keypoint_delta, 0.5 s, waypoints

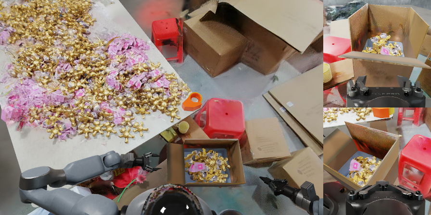R 505 1066 96, -44 75 49, 84 15 52, 0. L -14 1206 197, 85 52 6, 10 -6 -99, 71. Camera 1470, 0 91 42, 100 0 0

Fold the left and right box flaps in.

R497521541495496499494495501 L547500502490510566505501426
